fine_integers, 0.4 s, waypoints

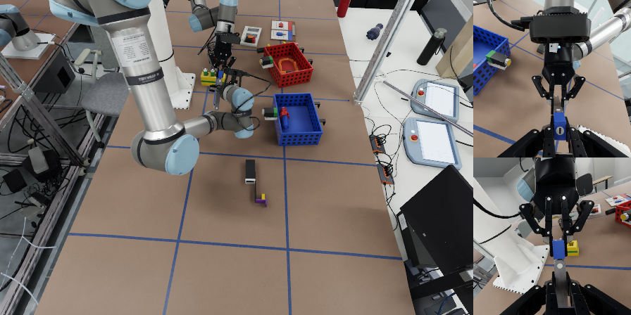R 280 -120 143, -40 77 -49, 90 25 -34, 21. L 283 -83 186, -11 -57 -81, -91 -28 32, 21. Camera 416 -1124 1014, -3 58 -82, 100 6 1
27993,-11968,14267,-14363,-15515,-4127,2124,28313,-8326,18631,21168,-14174,3201,2113

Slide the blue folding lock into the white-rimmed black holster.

27997,-11984,14242,-14374,-15513,-4121,4161,28317,-8329,18621,21182,-14178,3185,5
